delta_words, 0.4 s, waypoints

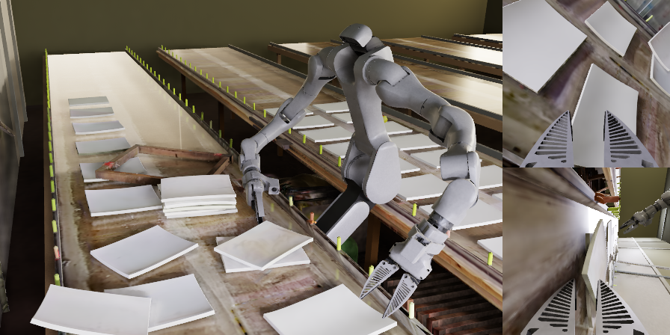R 35 841 1769, 12 31 -94, 4 -95 -30, 37. L 303 765 1124, -56 82 -11, -71 -40 58, 60. Camera 875, 0 34 94, 100 0 0

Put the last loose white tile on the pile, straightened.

R right 4 down 1 near 28 tipaway 0 open 1 L right 0 tipaway 0 open 1
